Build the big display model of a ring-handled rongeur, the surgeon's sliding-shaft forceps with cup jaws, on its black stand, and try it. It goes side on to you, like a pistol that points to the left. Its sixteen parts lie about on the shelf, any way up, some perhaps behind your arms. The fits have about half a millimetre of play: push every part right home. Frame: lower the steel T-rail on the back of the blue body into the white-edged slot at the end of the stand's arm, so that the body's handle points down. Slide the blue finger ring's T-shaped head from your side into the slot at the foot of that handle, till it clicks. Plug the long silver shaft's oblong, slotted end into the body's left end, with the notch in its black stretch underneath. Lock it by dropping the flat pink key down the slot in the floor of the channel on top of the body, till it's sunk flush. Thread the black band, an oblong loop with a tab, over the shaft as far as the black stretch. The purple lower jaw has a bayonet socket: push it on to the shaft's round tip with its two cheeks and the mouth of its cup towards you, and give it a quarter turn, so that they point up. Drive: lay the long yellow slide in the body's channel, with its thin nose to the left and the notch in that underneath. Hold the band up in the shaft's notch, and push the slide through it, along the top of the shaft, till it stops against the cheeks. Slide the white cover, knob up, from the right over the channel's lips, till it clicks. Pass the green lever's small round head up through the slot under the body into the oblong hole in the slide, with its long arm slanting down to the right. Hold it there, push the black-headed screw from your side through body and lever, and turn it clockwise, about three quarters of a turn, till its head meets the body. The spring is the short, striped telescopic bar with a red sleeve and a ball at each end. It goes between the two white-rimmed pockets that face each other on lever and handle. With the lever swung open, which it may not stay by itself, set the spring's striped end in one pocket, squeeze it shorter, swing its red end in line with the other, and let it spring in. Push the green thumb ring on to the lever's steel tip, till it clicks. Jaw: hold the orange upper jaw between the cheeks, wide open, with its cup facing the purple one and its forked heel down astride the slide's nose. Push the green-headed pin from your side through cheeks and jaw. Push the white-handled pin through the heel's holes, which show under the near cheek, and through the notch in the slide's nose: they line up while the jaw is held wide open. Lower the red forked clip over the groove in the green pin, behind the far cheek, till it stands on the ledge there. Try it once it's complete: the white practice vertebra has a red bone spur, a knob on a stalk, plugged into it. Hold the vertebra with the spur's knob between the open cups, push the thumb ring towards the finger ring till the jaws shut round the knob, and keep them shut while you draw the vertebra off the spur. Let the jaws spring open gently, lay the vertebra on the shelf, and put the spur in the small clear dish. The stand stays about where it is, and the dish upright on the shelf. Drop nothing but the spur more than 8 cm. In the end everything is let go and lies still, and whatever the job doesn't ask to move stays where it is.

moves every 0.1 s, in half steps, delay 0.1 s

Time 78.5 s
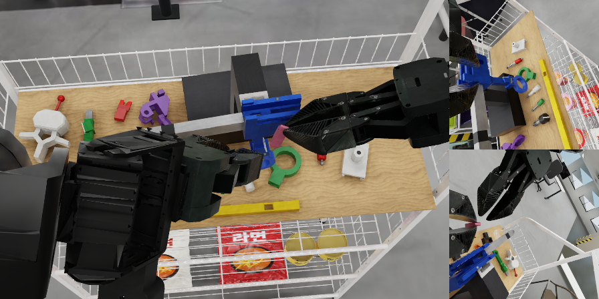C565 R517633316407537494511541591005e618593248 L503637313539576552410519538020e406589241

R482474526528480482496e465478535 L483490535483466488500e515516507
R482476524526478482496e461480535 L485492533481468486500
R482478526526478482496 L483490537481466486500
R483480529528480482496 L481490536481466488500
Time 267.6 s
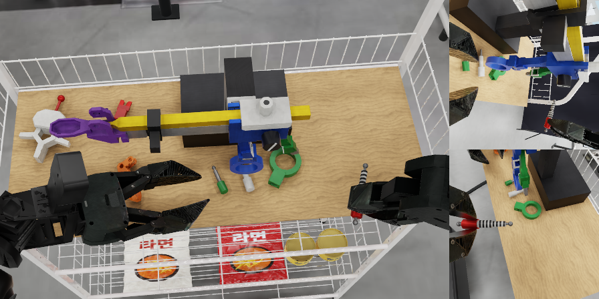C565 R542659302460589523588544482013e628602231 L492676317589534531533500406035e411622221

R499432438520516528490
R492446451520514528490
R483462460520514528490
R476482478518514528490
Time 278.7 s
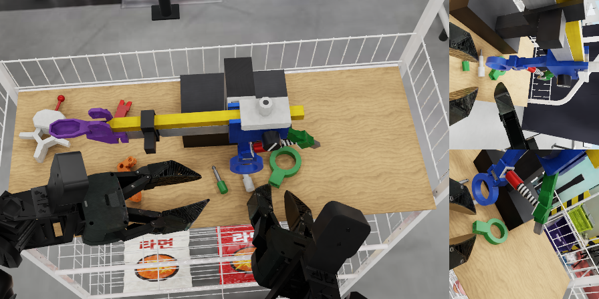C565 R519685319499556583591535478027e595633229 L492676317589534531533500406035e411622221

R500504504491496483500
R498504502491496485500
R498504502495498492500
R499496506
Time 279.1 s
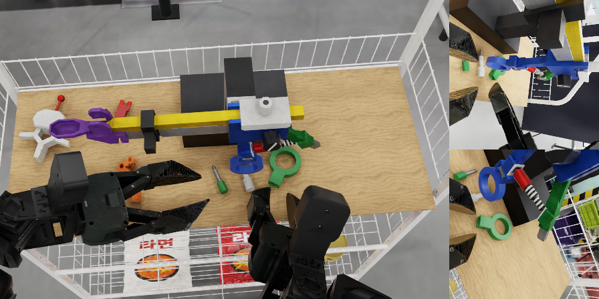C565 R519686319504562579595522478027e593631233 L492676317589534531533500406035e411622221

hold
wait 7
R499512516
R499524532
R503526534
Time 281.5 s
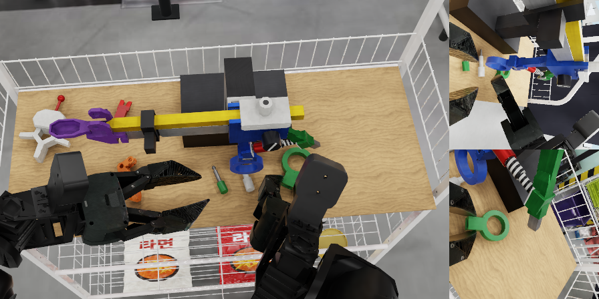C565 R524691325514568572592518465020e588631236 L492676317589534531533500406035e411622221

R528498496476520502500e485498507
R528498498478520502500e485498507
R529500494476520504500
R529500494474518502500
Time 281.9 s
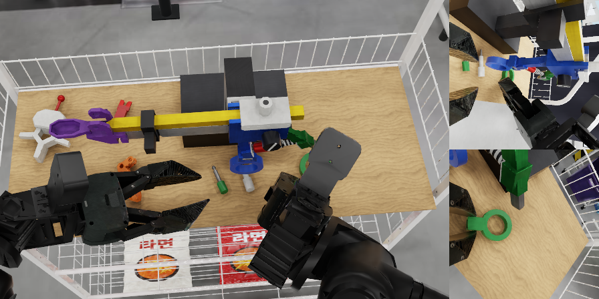C565 R531691323523581554585511448019e586630239 L492676317589534531533500406035e411622221

R532498497474516504500
R530498497473516506500
R536500497475514510500
R546496502479510510500
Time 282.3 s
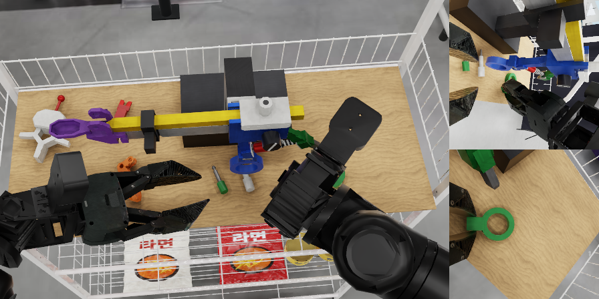C565 R536692321523591534578504438019e587625244 L492676317589534531533500406035e411622221

R538500497478510516500
R534498499482510517500
R526498500489508509500
R520500500491506509500e523474514
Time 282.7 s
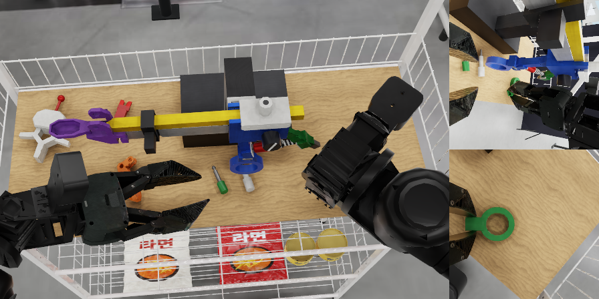C565 R542691320515597520574502432019e593620246 L492676317589534531533500406035e411622221

R514502495489504509500e525470516
R524500502492504505500
R514502499491504507500
R518500498491506509500
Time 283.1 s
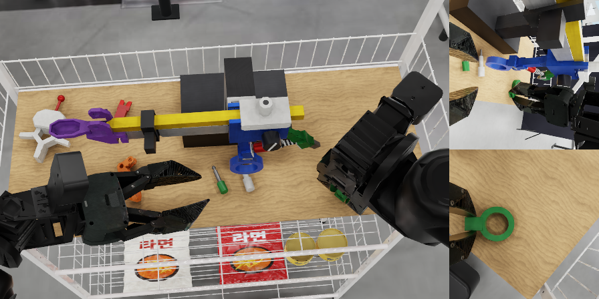C565 R545692319509599512571502430019e597616248 L492676317589534531533500406035e411622221

R520500498489506509500e521476510
R516502499493504505500e519472514
R514500503498500500490
hold
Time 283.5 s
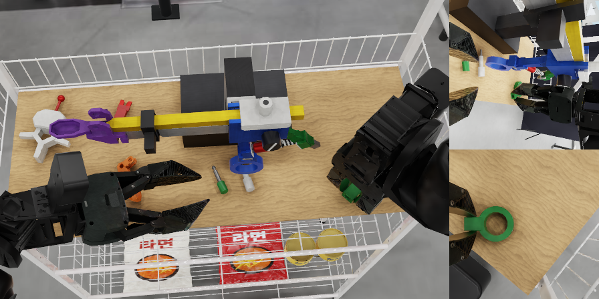C565 R548691319504600507569502428019e599613249 L492676317589534531533500406035e411622221

hold
hold
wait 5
R500478500 L506504497498494504500
R498458500 L515508493497488506500
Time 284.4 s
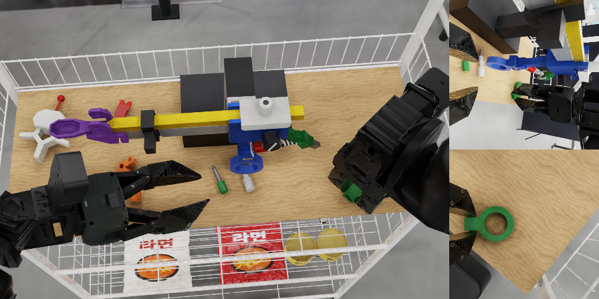C565 R548692319504600506569502428019e600613249 L492676317589534531533500406035e411622221

R492450505509510509490 L530512481495482508500
R489454509519518518490e546486482 L539518473491478509500
R490474505522520522490e551492472 L547518466491476509500
R488486503522520522490 L551520468491474511500
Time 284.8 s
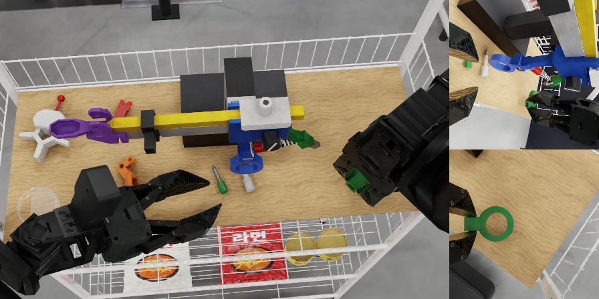C565 R547683320498599512563510423019e605611248 L496679316581541542546499411035e407621216

R484494499522520522490 L551522464491472511500
R488494501522522522490 L553518467491472511500
R486492501522522524490 L551518466491474511500
R488492501522522524490 L547514472491476509500
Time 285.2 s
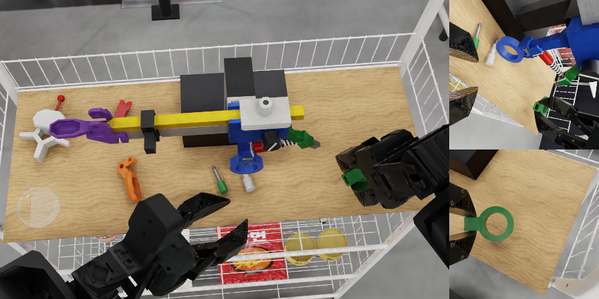C565 R545681322485593532545535418019e612614239 L505684310564552557567500426035e409625213

R488492501522522522490 L536512477493482507500
R490494501522522522490 L528508482495486506500
R488494501522522524490 L513504491498492502500
R492494501522522524490 L507500495
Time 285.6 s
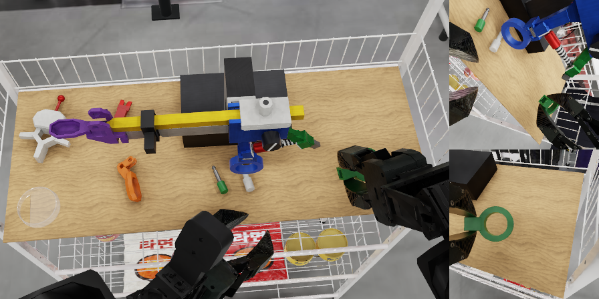C565 R543679324477583551525555420019e615619231 L511687307553557562576501435035e415629213

R490492501522522524490
R486492501522522524490
R486492501522524524490
R488494501520524524490
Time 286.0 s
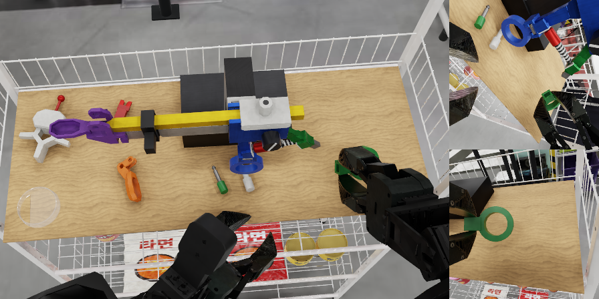C565 R542677325474571566505569428019e614625223 L512687306553557562576500435035e415630212

R488494501520522524490
R490494501522522524490
R492496501522524524490
R492498501520524524490
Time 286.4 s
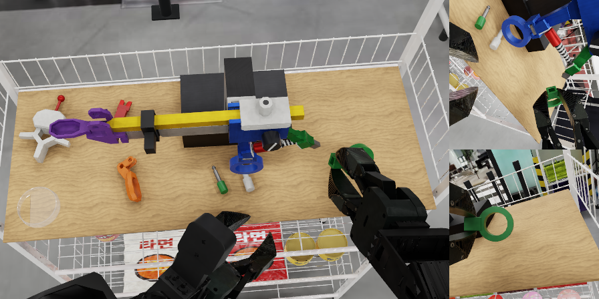C565 R539674327476551582479580444019e608633212 L512687306553557562576500435035e415630212

R494498501520522524490
R494498501520522524490
R496500502520524524490e436532448
R494498501520524524490e434528454
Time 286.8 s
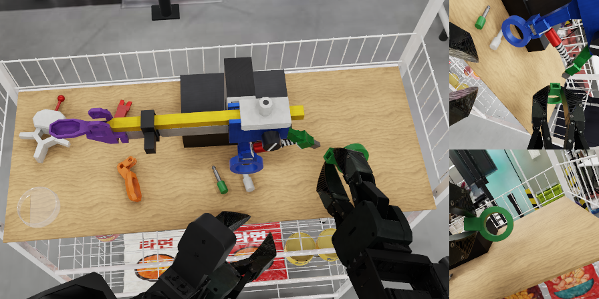C565 R538673328482536592460582460019e600639204 L512687306553557562576500435035e415630212

R498500502520524524490
R498500504520524524490
R496500504520522524490
R496500504518522522490
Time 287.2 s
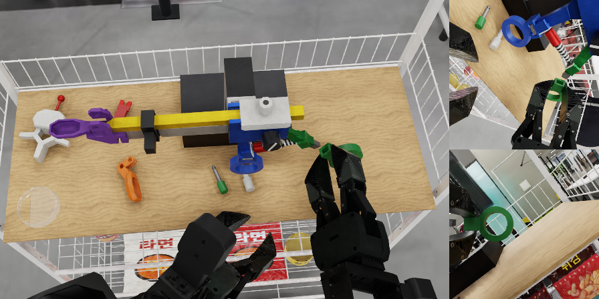C565 R536670329494515599439578484019e586644197 L512687306553557562576500435035e415630212

R496500502511516515490e477504508
R492498499505508508490e496500518
R490486503508504505490
R492492501
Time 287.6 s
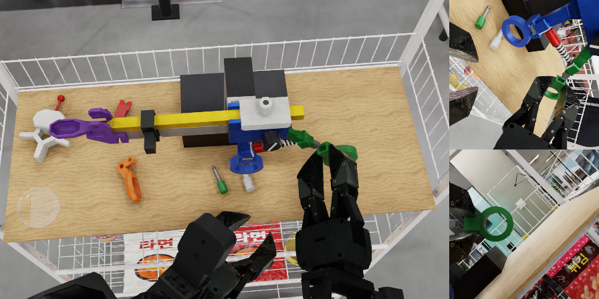C565 R535669330503507600431572497019e581645197 L512687306553557562576500435035e415630212

R494500499
Re507498511
Re507498511
R500496502
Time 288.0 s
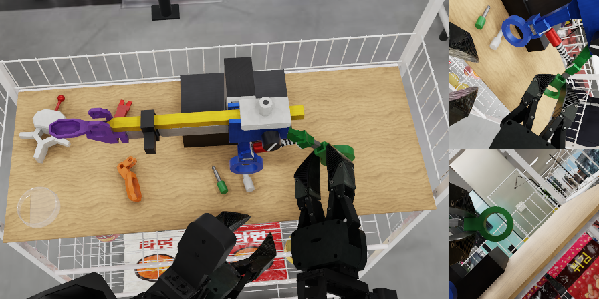C565 R534669329504506600430571498019e581645198 L512687306553557562576500435035e415630212

R498496502
hold
hold
hold
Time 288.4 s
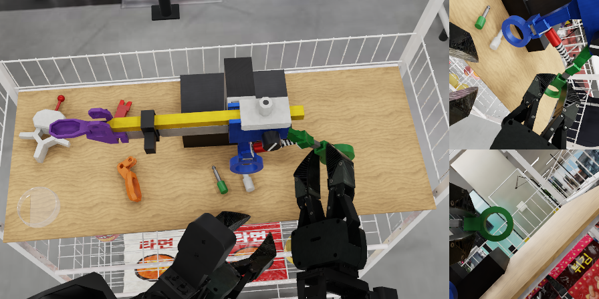C565 R534669330504506600430571498019e581645199 L512687306553557562576500435035e415630212

R494492499498500498490
R488486499
R484482499
R484486499e510496519
R490492501e513496517
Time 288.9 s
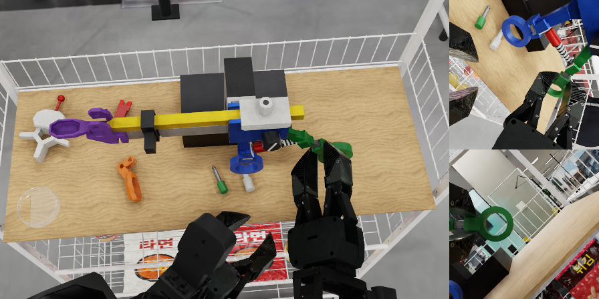C565 R533667329504507600430572498019e581645199 L512687306553557562576500435035e415630212

R494494501
R496496500
R496498500
R496498500
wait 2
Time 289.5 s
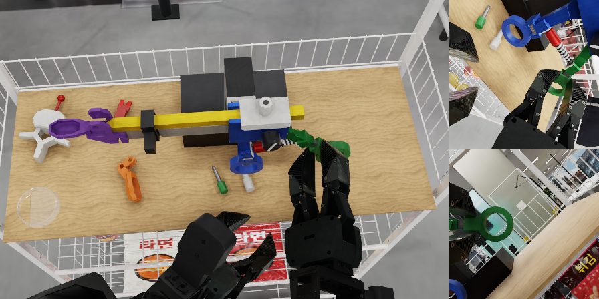C565 R532666329504507600430572498019e582645201 L512687306553557562576500435035e415630212

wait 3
R496496500
R492490501
R488488501
R488488501
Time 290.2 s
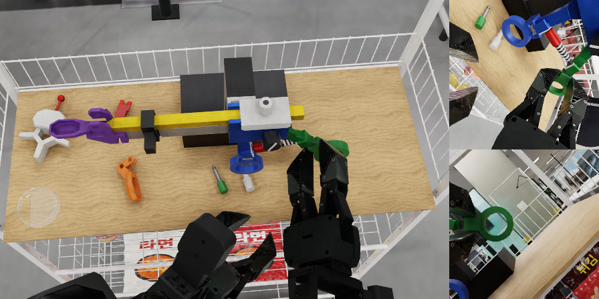C565 R531665329504507600431572498019e582645202 L512687306553557562576500435035e415630212

R494492499e507498513
R496496500e509498513
R496496502
R498496502
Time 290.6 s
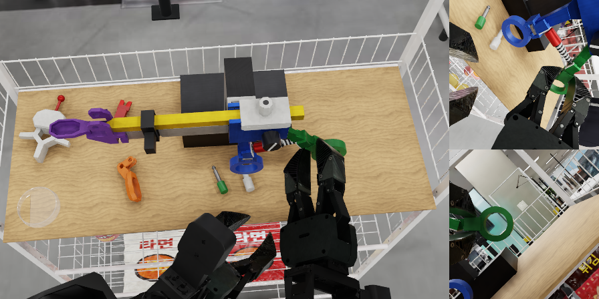C565 R530665329504507600431572498019e582645203 L512687306553557562576500435035e415630212

R498496500
R498496500
R498496500
R498496500
R498496500
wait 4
R498498500
R500500500
R500500500500500500514
R498500500500500500510
R500502500500500500507
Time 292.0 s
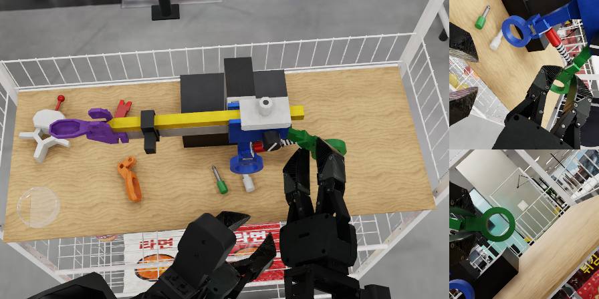C565 R529663329503506600430572498023e582645203 L512687306553557562576500435035e415630212

R510514501
R510512501
R508508501
R506506501
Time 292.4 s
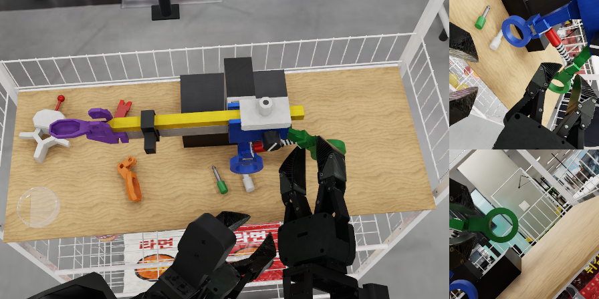C565 R529663330503506600430572498027e582645203 L512687306553557562576500435035e415630212

R504504500
R502504500
R502502498
hold
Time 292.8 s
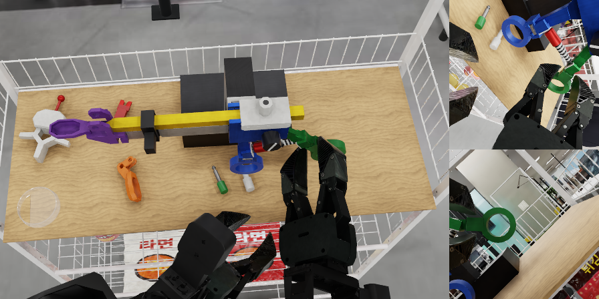C565 R530664330503507600430572498027e582645203 L512687306553557562576500435035e415630212

hold
hold
hold
R498498478 L488500495500494498484
R498498456 L479498488500488496484
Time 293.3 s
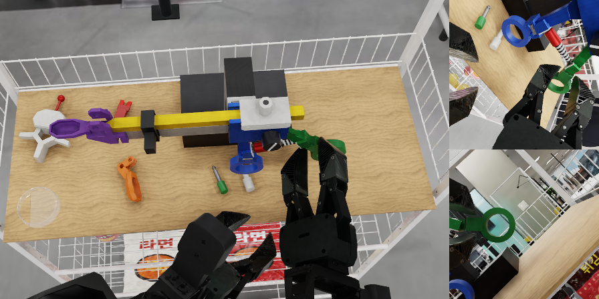C565 R530664329503507600430572498027e582645203 L512687306553557562576500435035e415630212

R488504455499492484500 L464498477499478494487
R481508464500486472500 L456494470497472490495
R478510482503484466493 L449494465497468488500
R475510492503482464493 L445494467499466488500
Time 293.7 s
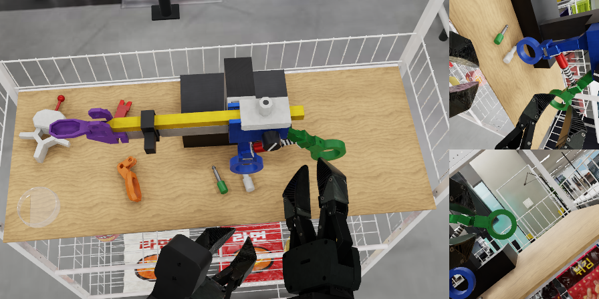C565 R529665321499506600441580495026e587644201 L503686302545555571586495449020e411630203

R476512498501482462495 L444496473499466488500
R478512496501482462500 L441496483499466488500
R476510496503482464500 L438496501499464488500
R478512496503482464500 L439496511499464486500
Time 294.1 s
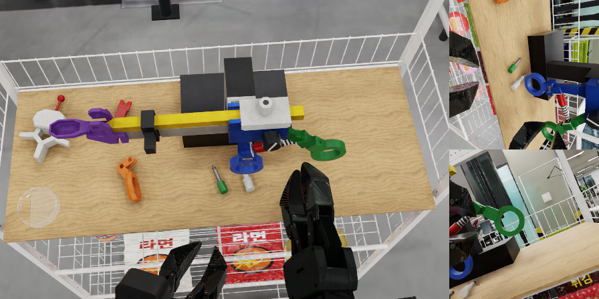C565 R525667321489506599465593490021e592642207 L491685298530552580595487472020e409631191

R478514496501484462500 L439496527501466486500
R480514498501484462500 L435502536501466488500e526520474
R484508499502488478500 L458502526501478492500e522516484
R488506499502490480500 L459502529501480492500
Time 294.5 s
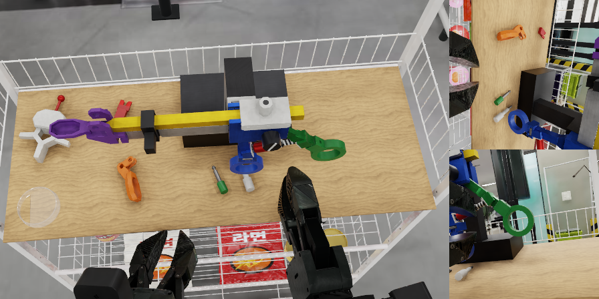C565 R521670320481509598488599489021e596639213 L481683303517549585597478492020e412633186

R484510497502488472500 L450500542501474490500
R488508499502488476500 L454502538501478492500
R486510497502488474500e511490515 L456502538503478492500
R484510497503486468500e510488521 L448498548503472490500
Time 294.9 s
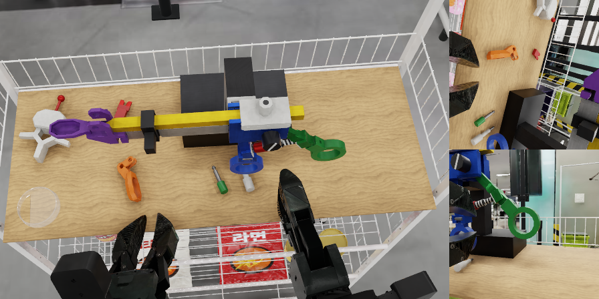C565 R519671320476511596504599490021e598637217 L473684309508548587596472507020e415636186

R488512497500490478500 L463500533501480494500
R490510499502488476500 L472498526502488496500
R484510497503484468500 L472500526503486494500
R484514499501484462500 L480500518500490496500
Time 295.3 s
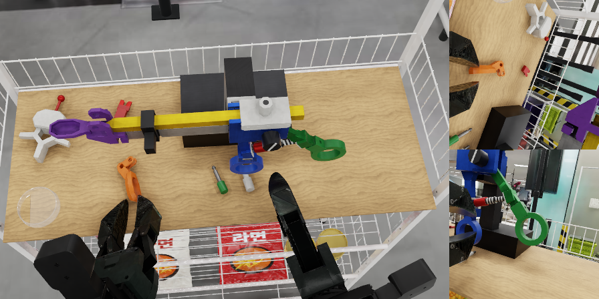C565 R517673319470515594522597492021e599635221 L466683315498546589593467519020e420638187

R480514498501484462500 L491500507
R480512496503482462500
R484514497503482462500e512480523
R484514499503482462500e512482521
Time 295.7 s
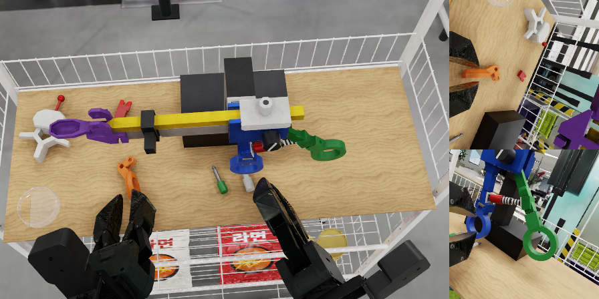C565 R513676318464523590551586498021e602630229 L463683318496546589591465523020e421639188

R486516499501484462500
R486512499503484462500
R484512499503482462500
R486514499503482462500
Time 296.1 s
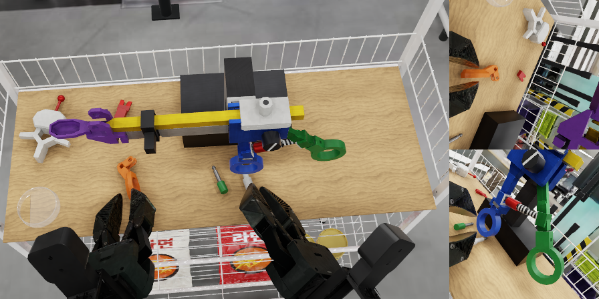C565 R510678317461531587569572505021e603626233 L463683318495546589591466523020e421639188

R486510501503484462500
R484510497503484464500
R482508496503482464500
R482510496503482462500
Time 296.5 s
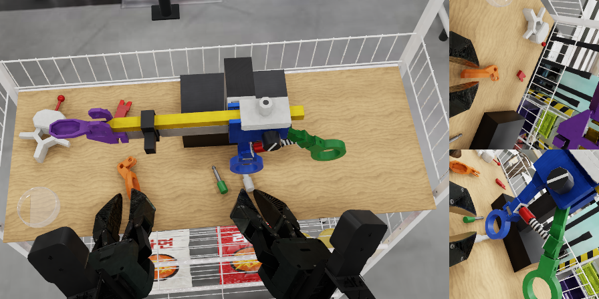C565 R507682317461542582586548516021e604620240 L463683318495546589591466523020e421639188

R482506500503482462500e494480524
R480506498503482464500e490484521
R484504501503486470500
R486500501504490480500
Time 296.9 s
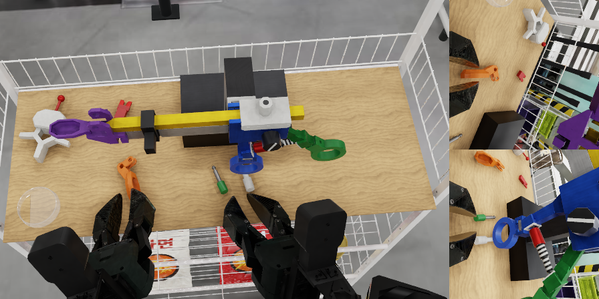C565 R505685316464551578593524527021e603616245 L463683318495546589591466523020e421639188

R486502497502490480500
R486508497502488474500
R486502501502490478500
R490502499502492482500
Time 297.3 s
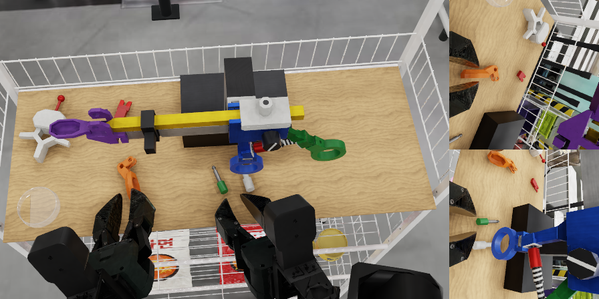C565 R503686316466555576594511534021e600613249 L463683318495546589591466523020e421639188

R494504499501492484500
R494502499501494490500
R500502502
hold
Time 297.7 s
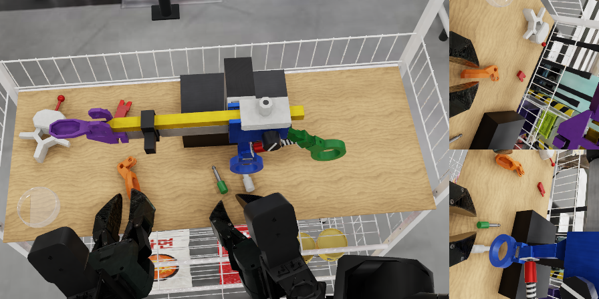C565 R501686315468558575592502538021e598611252 L463683318495546589591466523020e421639189

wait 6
R495508510 L501506512
R492514517 L500512520
R492516519500500498500 L502512522
R495512514 L503510516
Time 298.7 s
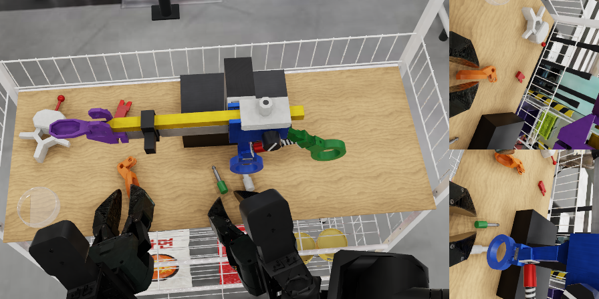C565 R500688318468558575592500539021e596611252 L462685320495546588591466523020e422639190

R493510511 L503508512
R495510512 L505508512
R495510510 L505508512500500498500
R495508510 L505506512
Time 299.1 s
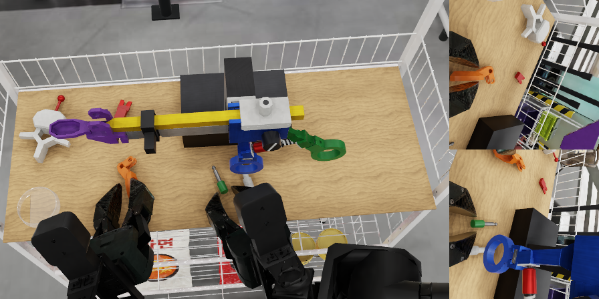C565 R500690320469558575592499539021e593612253 L462686323495546588591466523020e423640192

R493508509 L503506510
R495504506500502500479 L503502506502500500480
R498502500500502500479 L504500502500500500480
R498500500500500502486 L506500501500500500486
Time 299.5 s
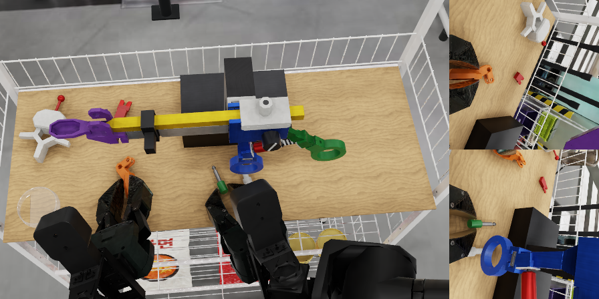C565 R499691322469558575592499538013e592613253 L462687325494546589591466524013e425640194

R500500500500500502490 L506500501500500500487
R500500500500500502490 L506500499500500498487
R502500500500500500490 L504500498500500498487
hold
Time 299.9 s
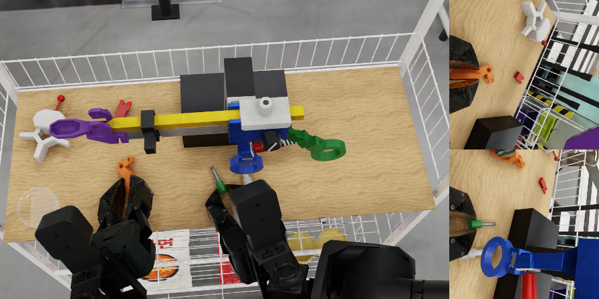C565 R499691322469558575592500538011e591613253 L462687325494546588591465524013e425640194

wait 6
L500500500500502500514
hold
hold
L500500500500500500496
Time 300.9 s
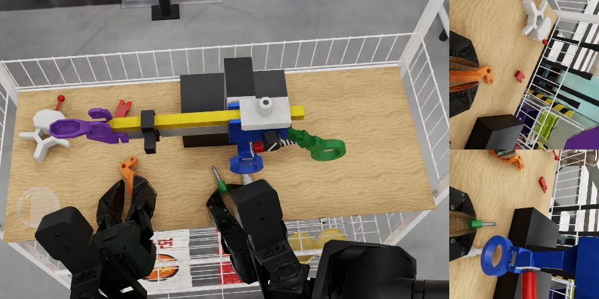C565 R499691322469558575592500538011e592613253 L463687325495546589591465523022e425640194

L500500500500500500492
L500500500500500500493
hold
hold
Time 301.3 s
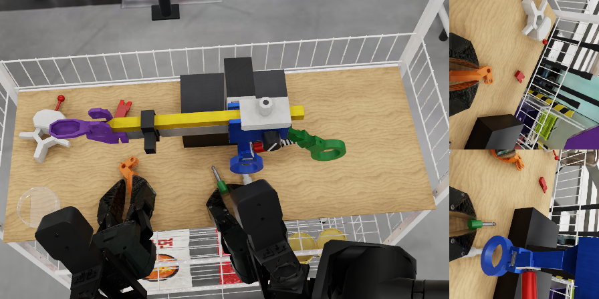C565 R499691322469558575592500538011e592613253 L463687325495546589591465523017e425640194

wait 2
L500502496
L503502490
L503502492500500500483
L500500496500500502483
L498500500500500502487
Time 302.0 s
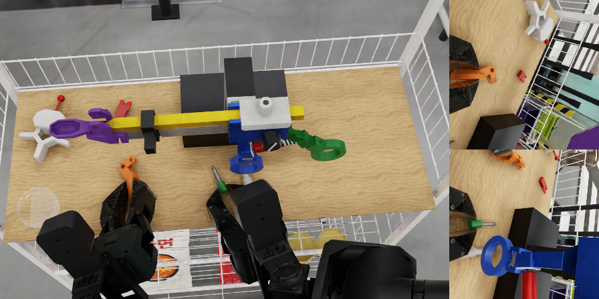C565 R499691322469558575592500538011e592613253 L463688324495546588591465523013e425640193

L500500500500500500487
L500500500500500500487
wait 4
L500478496
L499456492
L497442486509510511490
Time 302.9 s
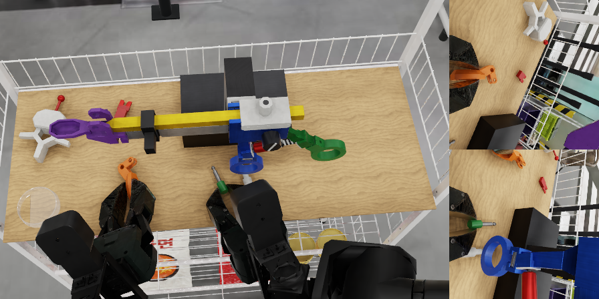C565 R499691322469558575592500538011e592613253 L463685323495547588591466523013e423639192

L494444481514518521490
L494462475514524525490
L496466476516526525490
L492472475516524527490
